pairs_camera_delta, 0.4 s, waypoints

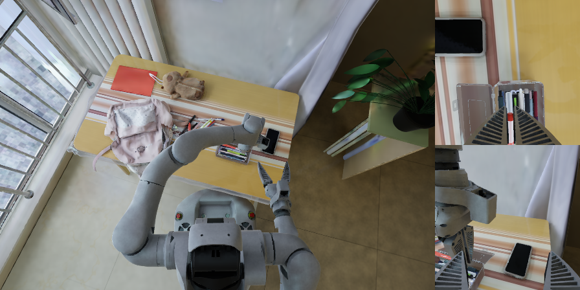R 255 89 1115, -1 -75 66, 100 -1 0, 119. L 138 28 1269, -2 33 94, -31 89 -32, 9. Camera 1277, 1 -33 -94

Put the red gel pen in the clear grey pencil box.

L: position x=+20 y=+7 z=+9 rotation rx=-0.2 ry=-0.8 rz=-0.9 grip=-9
